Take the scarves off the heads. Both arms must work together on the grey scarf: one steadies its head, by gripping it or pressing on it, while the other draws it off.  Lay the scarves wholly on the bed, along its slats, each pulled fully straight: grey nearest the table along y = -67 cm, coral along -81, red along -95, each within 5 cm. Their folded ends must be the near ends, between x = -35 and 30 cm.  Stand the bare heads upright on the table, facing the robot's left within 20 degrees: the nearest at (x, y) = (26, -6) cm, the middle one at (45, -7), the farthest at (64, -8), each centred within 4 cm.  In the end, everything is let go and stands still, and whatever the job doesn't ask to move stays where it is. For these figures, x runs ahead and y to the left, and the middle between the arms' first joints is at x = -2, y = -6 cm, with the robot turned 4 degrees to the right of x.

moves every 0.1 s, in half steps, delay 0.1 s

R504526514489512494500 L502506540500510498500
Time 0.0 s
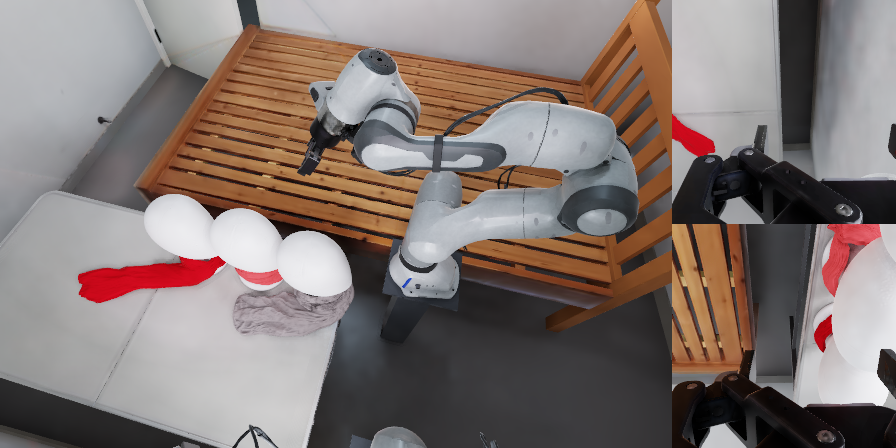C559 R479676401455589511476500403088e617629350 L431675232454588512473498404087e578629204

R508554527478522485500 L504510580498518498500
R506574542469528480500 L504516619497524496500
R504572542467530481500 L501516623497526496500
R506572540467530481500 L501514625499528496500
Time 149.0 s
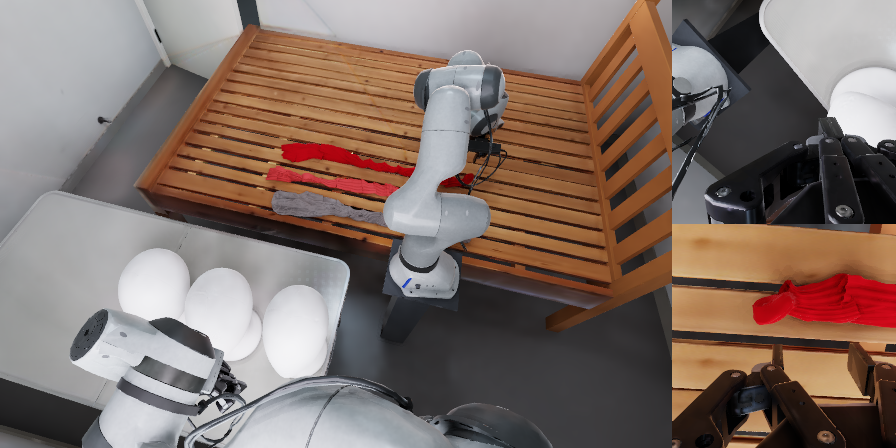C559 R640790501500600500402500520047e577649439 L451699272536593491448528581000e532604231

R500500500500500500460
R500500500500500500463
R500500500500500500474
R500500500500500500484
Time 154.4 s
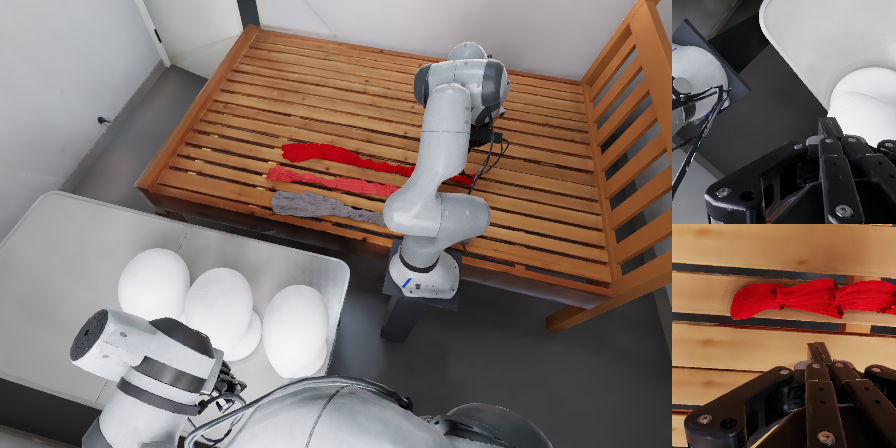C559 R639780505500600500402500520000e575643436 L451699272536593491448528581000e532604231

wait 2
R492474489500500500540 L497488494500500500540
R484448476500500500540 L496478488500500500540
R474420461500500500540 L498468484500500500540
R471412456498500502540 L498468484500500500540
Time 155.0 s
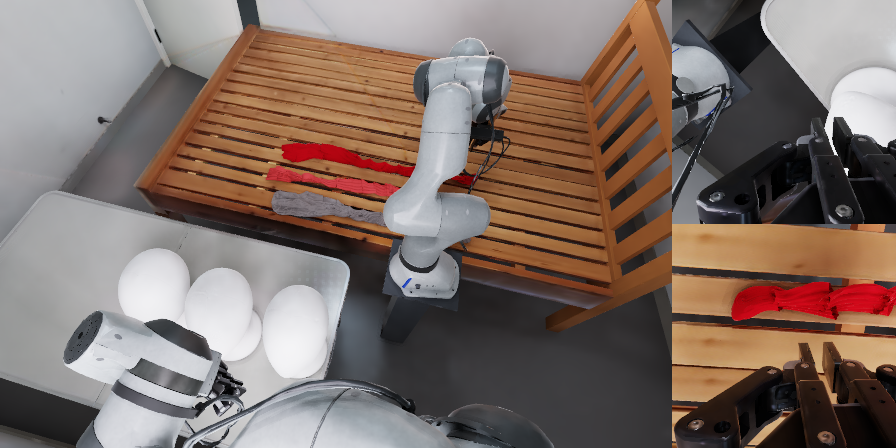C559 R637773503500600500402500520018e573638433 L451696271536593492448527581016e533604231

R476426461498500500540 L498472486500500500540
R481438467498500500540 L496476486500500500540
R484456474500500500540 L496480488498500498540
R487464478500500500536 L498482488498500498538
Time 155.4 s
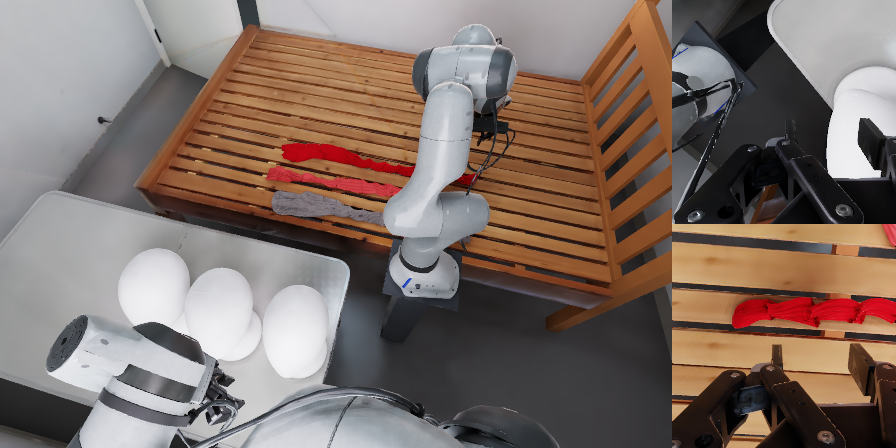C559 R632758496500600500402500519061e569626423 L450690268536593492448527581058e534604230

R494480487500500500527 L499488494500500500529
R495494493498500500517 L497496496500500500519
R498504498498500500508 L500500498500500500510
hold
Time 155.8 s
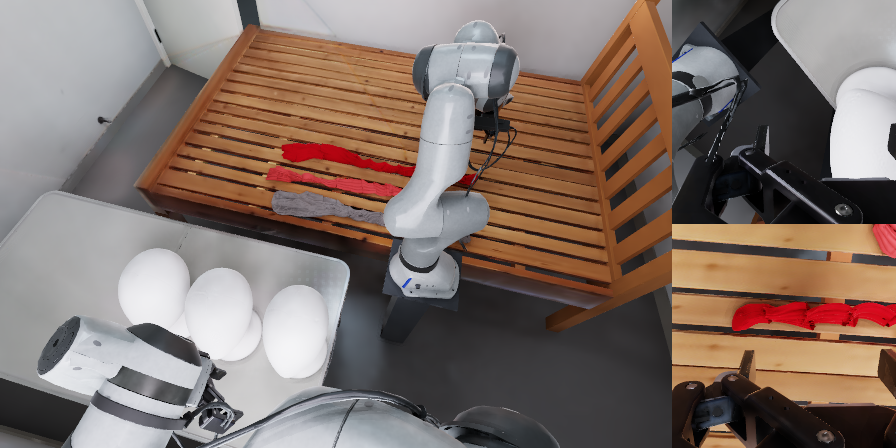C559 R632755494500600500402500519088e568623420 L450689267536593492448527581087e535605230

hold
hold
hold
hold
hold
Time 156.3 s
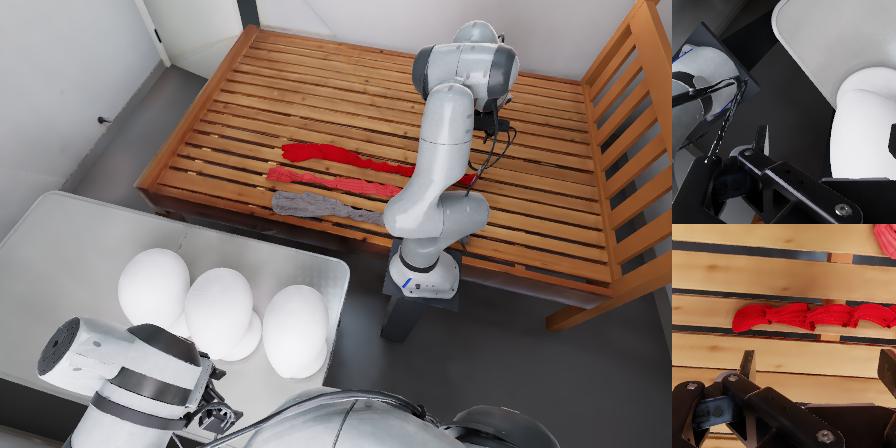C559 R632755494500600499402500519088e568623420 L450689267536593492448527581087e535605230

hold
hold
hold
hold
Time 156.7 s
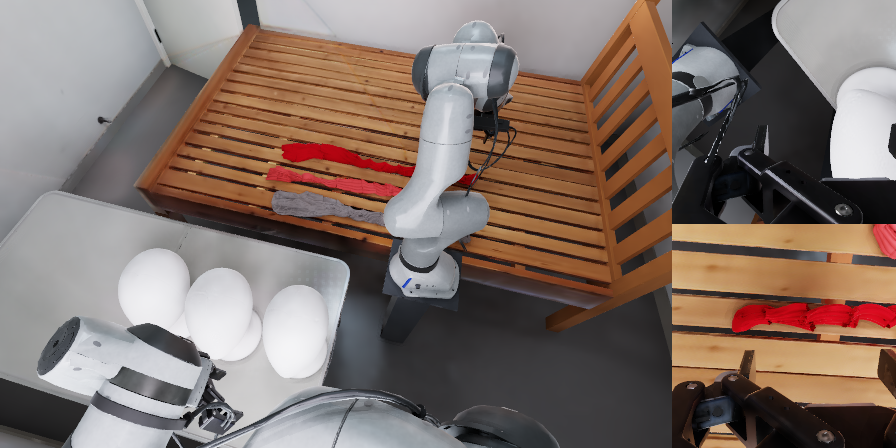C559 R632755494500600499402500519088e568623420 L450689267536593492448527581087e535605230

hold
hold
hold
hold
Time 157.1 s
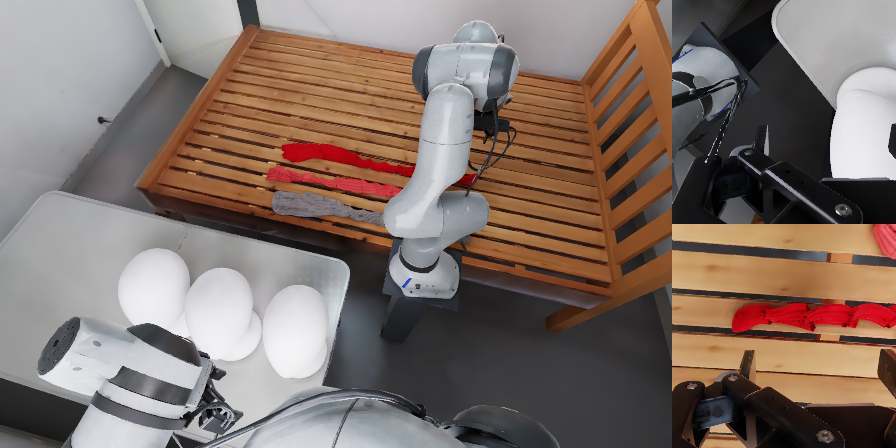C559 R632755494500600499402500519088e568623420 L450689267536593492448527581087e535605230

hold
hold
hold
hold
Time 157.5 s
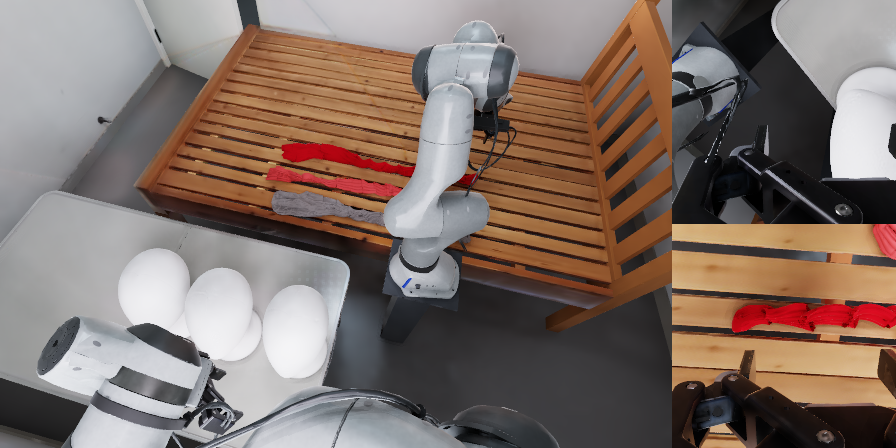C559 R632755494500600499402500519088e568623420 L450689267536593492448527581087e535605230

done
